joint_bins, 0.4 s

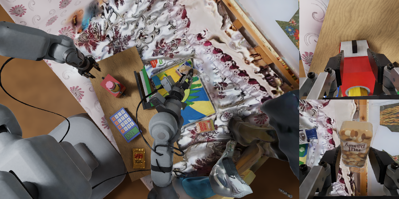R joints -13 67 -10 103 -46 -41 -68, 648 -14 393, 76 28 -59, 63 -7 77, 40. L joints 102 37 -33 -118 120 -15 -25, 340 267 198, 7 -30 -95, 98 21 0, 34. Camera 438 -45 1390, 2 5 -100, 78 -63 -1

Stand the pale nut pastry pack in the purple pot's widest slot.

94 194 176 126 71 127 129 0 128 128 128 128 128 128 128 85
